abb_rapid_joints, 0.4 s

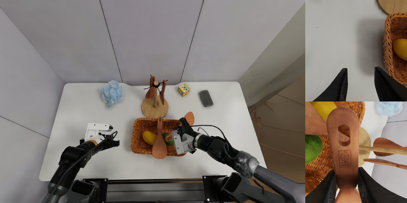R joints 42 67 -35 -8 21 -68, 226 -91 209, 50 45 -74, 69 31 65, 25. L joints -18 50 -34 -6 45 -10, 209 225 201, 49 -18 -85, -11 -98 15, 34. Camera 20 33 915, 46 -2 -89, -3 -100 1
T_ROB_R: MoveAbsJ [42.2,67.1,-35.1,-7.6,21.0,-68.3], vmax, fine, tool0;
T_ROB_R: g_MoveTo 24.8;
T_ROB_L: MoveAbsJ [-18.5,50.0,-33.5,-5.8,45.3,-9.9], vmax, fine, tool0;
T_ROB_L: g_MoveTo 33.9;

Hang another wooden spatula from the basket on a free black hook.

T_ROB_R: MoveAbsJ [38.6,64.0,-31.6,-0.5,9.0,-58.8], vmax, fine, tool0;
T_ROB_R: g_MoveTo 0.0;
T_ROB_L: MoveAbsJ [-18.5,50.0,-33.4,-5.8,45.4,-10.0], vmax, fine, tool0;
T_ROB_L: g_MoveTo 34.0;
